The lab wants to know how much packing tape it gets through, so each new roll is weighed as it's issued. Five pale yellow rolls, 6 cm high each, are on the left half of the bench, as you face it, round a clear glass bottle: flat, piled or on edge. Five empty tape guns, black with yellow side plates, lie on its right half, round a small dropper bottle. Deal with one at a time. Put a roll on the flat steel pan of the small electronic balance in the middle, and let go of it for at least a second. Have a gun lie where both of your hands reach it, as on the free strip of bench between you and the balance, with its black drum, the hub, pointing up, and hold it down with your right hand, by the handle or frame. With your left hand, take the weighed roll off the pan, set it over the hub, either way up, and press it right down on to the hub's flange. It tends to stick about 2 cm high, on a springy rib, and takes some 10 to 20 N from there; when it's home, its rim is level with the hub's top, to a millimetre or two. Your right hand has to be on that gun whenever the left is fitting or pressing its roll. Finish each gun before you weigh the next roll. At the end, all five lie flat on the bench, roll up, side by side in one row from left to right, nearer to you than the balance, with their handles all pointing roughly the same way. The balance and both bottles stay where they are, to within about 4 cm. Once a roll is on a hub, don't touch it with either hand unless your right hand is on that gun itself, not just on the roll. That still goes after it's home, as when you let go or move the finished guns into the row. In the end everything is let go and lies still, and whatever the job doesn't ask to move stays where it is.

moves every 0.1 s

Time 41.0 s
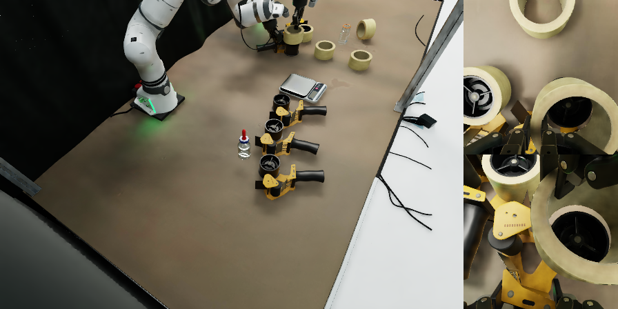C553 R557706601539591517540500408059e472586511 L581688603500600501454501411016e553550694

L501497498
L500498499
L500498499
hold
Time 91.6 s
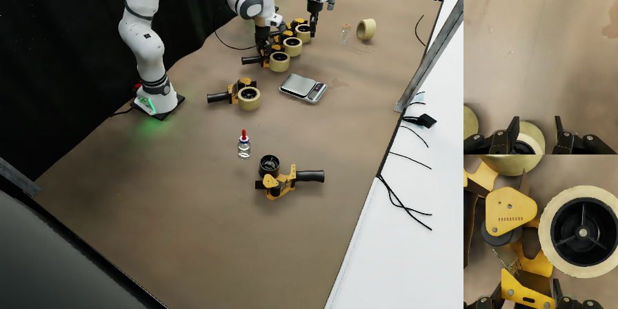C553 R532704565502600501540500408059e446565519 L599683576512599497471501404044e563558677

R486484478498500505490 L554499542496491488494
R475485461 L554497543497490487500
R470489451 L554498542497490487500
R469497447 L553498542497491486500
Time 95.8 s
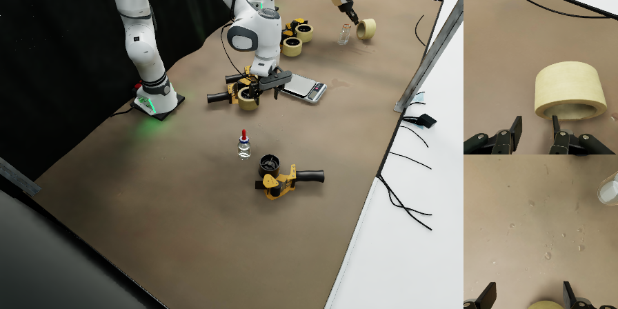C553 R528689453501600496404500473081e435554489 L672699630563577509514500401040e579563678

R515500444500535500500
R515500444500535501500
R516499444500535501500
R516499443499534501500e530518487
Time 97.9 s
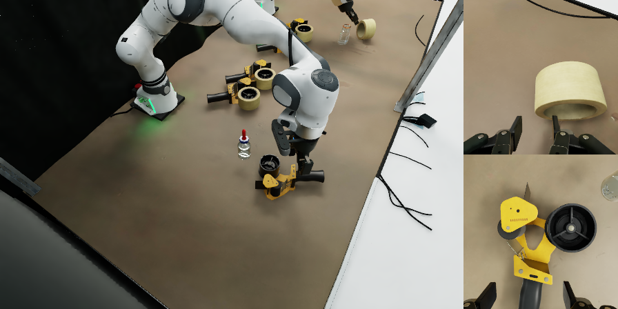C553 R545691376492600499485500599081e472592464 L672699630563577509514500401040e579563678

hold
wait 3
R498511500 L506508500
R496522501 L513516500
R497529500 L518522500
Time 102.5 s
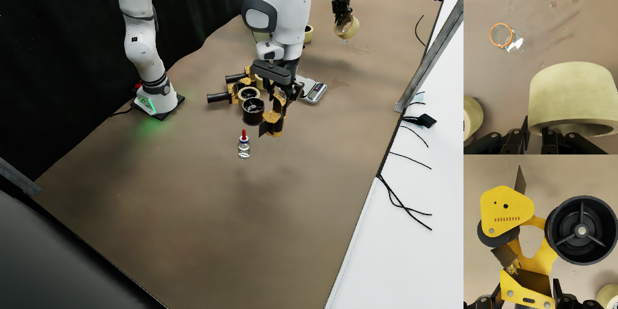C553 R533658422495600495418499557059e436555484 L626676581500600500536500407018e572561676

R487502548500475499490 L452503451492493520490
R488504550499475499490 L451504452491493520490
R488505550499475499490 L451504451491493520490
R489507549500475499490 L452506451490493520490
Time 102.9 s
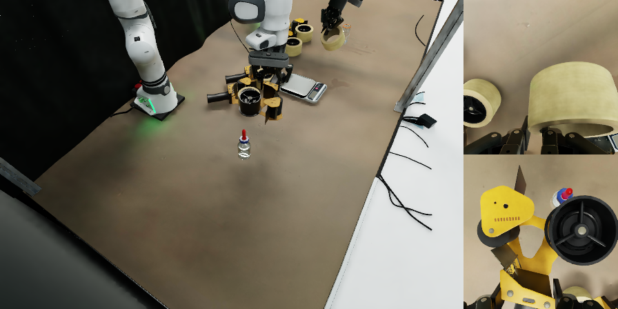C553 R528660441497600493404499526059e423550485 L607677563475596488545500411018e576566670

R489507548500475500490 L451506450489493520490
R489508547500476500490 L451507450488492519490
R489509549500476499490 L452507451488492518490
R489510549500475499490 L454509453489493517490
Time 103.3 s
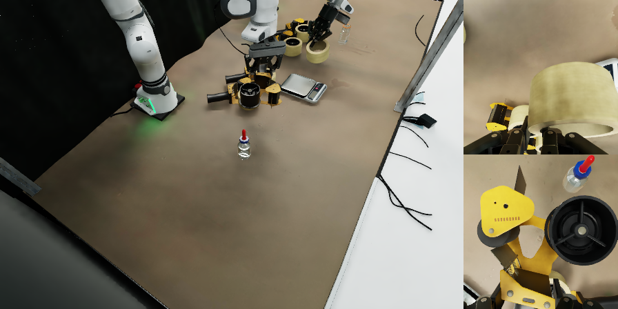C553 R523663462499600493401499489059e413549484 L586679543452582469554500416018e580573664

R489510548500476499490 L457510455489493516490
R490511549500476499490 L465515462491495512490
R490511549500475499490 L471518469493496509490
R491510549500475499490 L480523477496497505490
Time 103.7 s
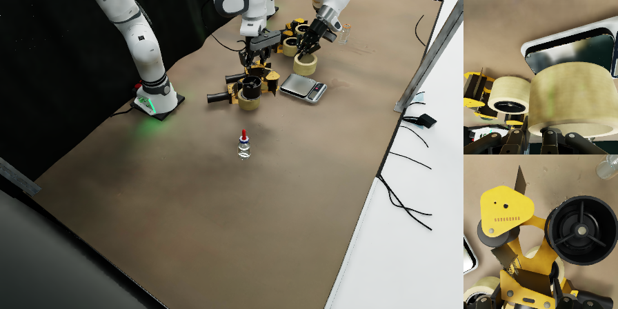C553 R518669483502600493412499453059e408549483 L569684527440567456560501420018e584582657

R492509549501476499490 L485526481498498502490
R496508549501476499490e502499509 L488527486
R497509550501475500490e506499512 L490524487
R502508552500474500490 L496520492
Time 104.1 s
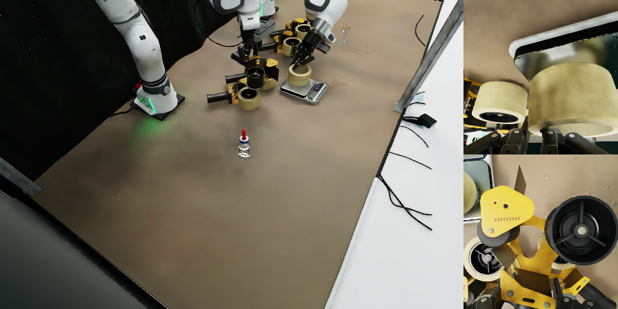C553 R514673507505600495439499420059e408548486 L563695521439565454561501421018e584591651

R506509552500474500490 L499516496
R510506552501475499490 L501509498
R512506551501475500490 L501505499
R516504550501475500490 L501504499500500500523
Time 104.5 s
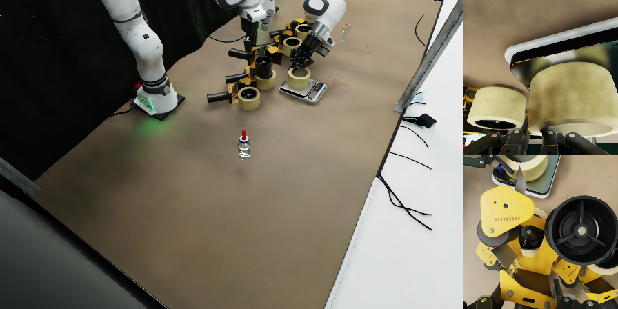C553 R517676528507600497475499403059e416549493 L563698520439565454561500421018e584593650

R520504551501475500490 L501504500500500500523
R523503550501475500490 L504497502500500500523
R523503550500475500490 L506490504500500500515
R523504550500475500490 L509484508503502497506
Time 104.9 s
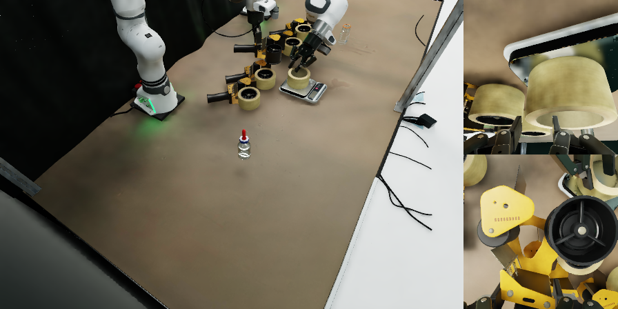C553 R525678549508600500513499401059e427552504 L564695521439565454560500420041e584592650

R523505549501475501490 L509485510505504494500
R519515538501481501490 L507491507510510487500
R515524529501486501490 L505497504512514482500
R508535515500492500490 L506501501514517476500
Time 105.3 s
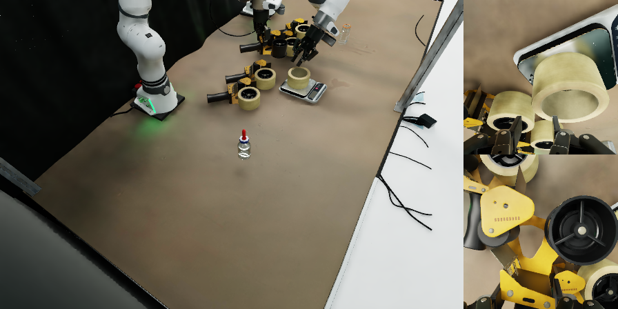C553 R531686563506600502538499408059e437558514 L567690524448581473545499411041e577589649

R505538509 L507502500513519473500
R504538502 L509504501512519471500
R503537502 L509502500509519471500
R502528503e517511504 L509504501506516475500
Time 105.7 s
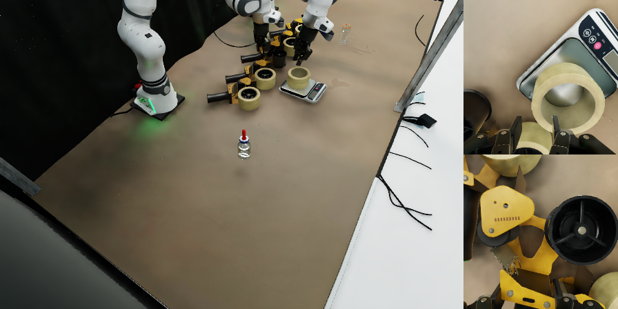C553 R531702564506600501539499408059e444563519 L569689524480598496517500401041e565593642

R502519503e513508501 L510506502504513478500
R503509501 L510508502502509485500
R502507501 L506506501501506490500
R501505503 L505503500500502495500
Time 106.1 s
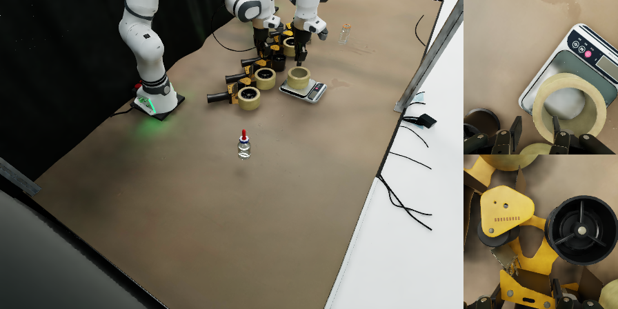C553 R531706564506600502539499408059e447565520 L571690525499600500504500400041e559594640

R502502502 L504502501
R502501502 L502502501
R502501502 L502502501
R502501502 L501502500
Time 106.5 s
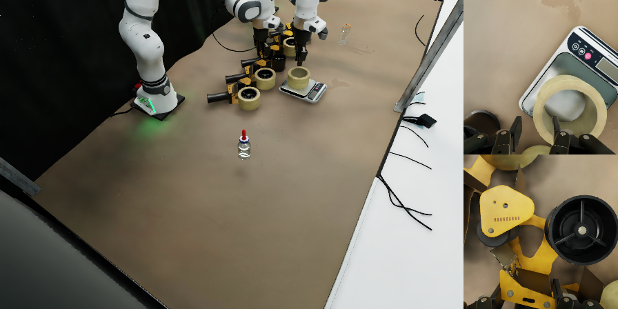C553 R531706564506600502539499408059e447566520 L571691525500600500504500400041e559594640

R502501502 L501503500
L501502500
hold
hold
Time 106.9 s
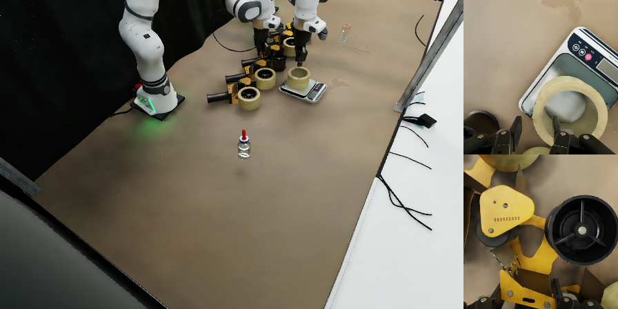C553 R532706564506600502539500408059e447566520 L572691525500600500505500400041e559594640

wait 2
L499507500
R500502500 L498514500
R501502501502499497490 L498518500
R501502501503499494490 L498517500
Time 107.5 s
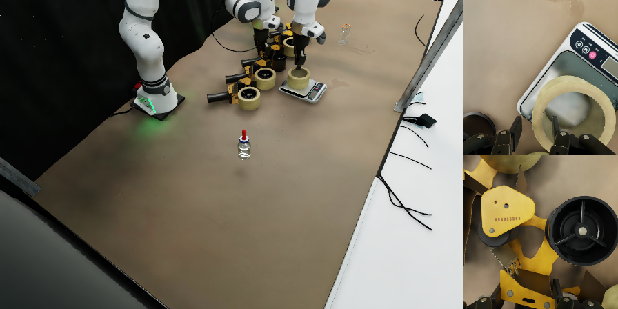C553 R532706565509600504540500408059e447566520 L571696525500600500505500400041e558596640

R500502500503500492490 L500512500
R500500500500500500490 L500500500
R500500500500500500490 L500500500
hold
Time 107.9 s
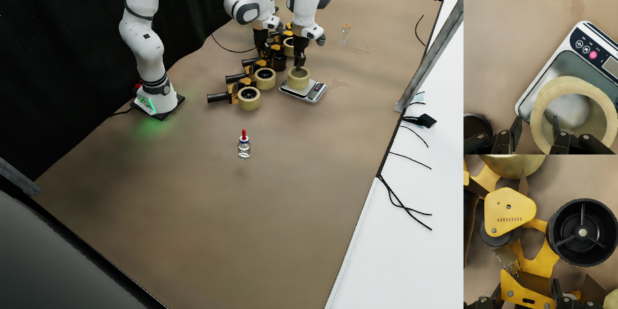C553 R533706565511599505541500409059e447565519 L571698525500600500505500400041e558596639

L499503502
R498500499
R498500499
R498500499
R498500499
R498500499500500499490 L501503499
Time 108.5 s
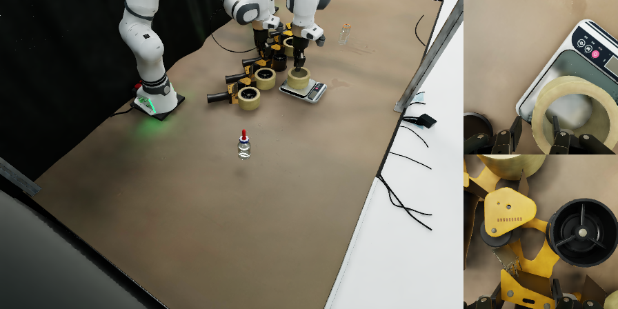C553 R533706565511599505540500409059e447566520 L571698525500600500505500400041e558596639

R498499499500500498490 L501506499
R499499499501500496490 L501505499500500500460
R501499500502500495490 L500502499500500500460
R502500500503500494490 L500499499500500500461
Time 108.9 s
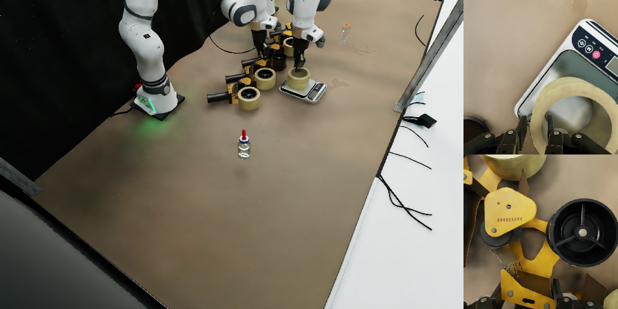C553 R532706565515599507540500409059e446565519 L571700525500600500505500400029e558597639

R503500501503500494490 L500500500500500500471
R503500501503500493490 L500500500500500500481
R503500501503500493490 L500500500500500501484
R503500501503500492490 L500490501500500501484
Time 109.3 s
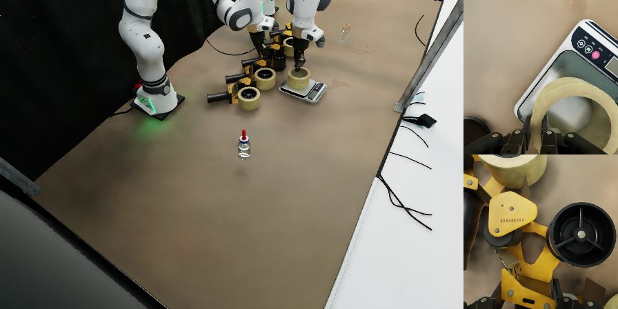C553 R533706565524596511540500409059e445564519 L571700525500600500505500400016e558596639

R503500501503500493490 L500479502500500501484
R503501501503500493490 L497464510501504500490
R503501501503500493490 L494458518501507500490
R504501502502500494490 L491473534500511500490
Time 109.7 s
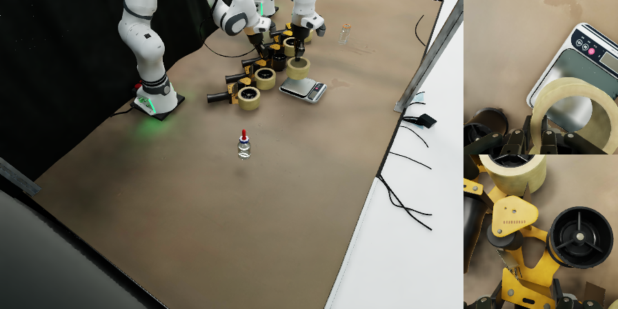C553 R534706566533593515541500409059e445564520 L569686530500600501497501400016e558587644

R504502502502500495490 L490491544499514500490
R503502501502500496490 L488503551499516501490
R502501501502500496490 L487501549499516500490
R501502501 L488498547499516500490
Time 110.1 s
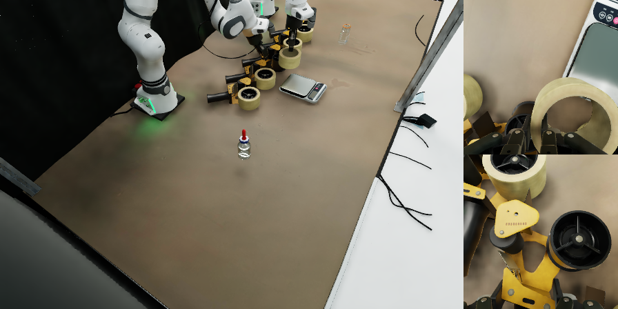C553 R534706566538591517541500409059e445565520 L564686550500600501474501403016e557570658

R501502501 L488500546499515500490
R502502501 L491503538499512501490
R501502501 L493503530499510500490
R501502501 L495502520499508500490
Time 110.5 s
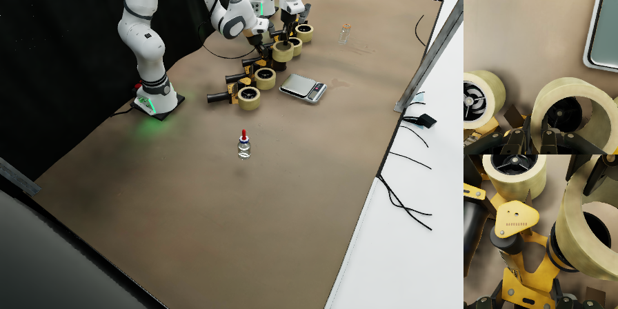C553 R535706566538591517541500409059e445565521 L561687564500600501459501409016e556562668

L495502516499506500490
L499500507
L501499502
L501498498
